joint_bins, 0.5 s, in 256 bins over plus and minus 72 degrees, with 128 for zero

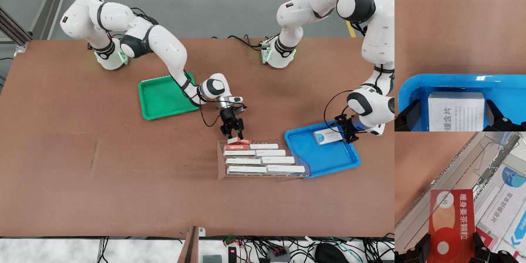R joints 65 74 -9 -51 -101 138 3, 550 216 83, 92 31 -22, -1 60 80, 60. L joints 12 28 13 -124 -12 150 -70, 494 778 21, -2 0 -100, 97 24 -2, 89. Camera 848 28 1052, -34 -1 -94, 0 100 -1

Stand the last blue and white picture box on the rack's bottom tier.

129 128 127 128 127 128 130 56 129 128 127 128 129 128 127 255
